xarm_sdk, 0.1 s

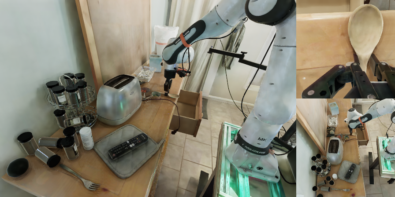R 478 -197 303, -4 13 -99, -10 99 14, 24. Camera 236 610 795, 36 -76 -54, -89 -45 5
arm.set_servo_cartesian([477.6, -197.2, 303.1, 172.0, -1.8, -174.1])
arm.set_gripper_position(229)

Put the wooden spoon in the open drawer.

arm.set_servo_cartesian([474.6, -196.5, 302.2, 171.7, 0.0, -174.2])
arm.set_gripper_position(3)
